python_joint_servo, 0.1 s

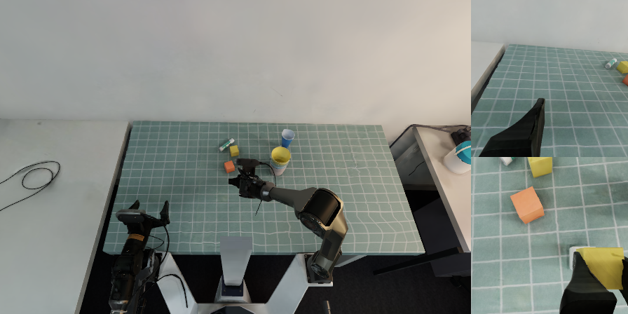R joints 52 103 -60 -43 39 86, 308 -56 68, 50 -3 -87, -6 -100 1, 28. L joints -1 -1 0 -7 22 -1, 174 281 152, 94 -9 -32, -6 -99 11, 100. Camera -143 -9 1022, 51 0 -86, 1 -100 0
right.servo_j([0.906, 1.805, -1.045, -0.757, 0.682, 1.502])
right.gripper.move(0.028)
left.servo_j([-0.025, -0.017, -0.006, -0.118, 0.386, -0.011])
left.gripper.move(0.100)

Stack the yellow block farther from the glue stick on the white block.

right.servo_j([0.896, 1.834, -1.053, -0.764, 0.662, 1.514])
right.gripper.move(0.017)
